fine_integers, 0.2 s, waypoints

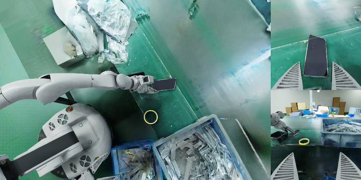R 339 -260 170, 93 0 -38, -1 -100 -1, 119. L 795 8 43, 60 -25 -76, -35 -93 3, 81. Camera 570 -110 1247, 8 13 -99, 86 -51 1
33865,-25981,17045,-26058,120,-17526,11912,79466,805,4335,27689,-4923,10114,8068

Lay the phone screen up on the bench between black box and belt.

33865,-25981,17045,-26058,120,-17526,11912,79559,865,4428,27703,-4910,10102,8844
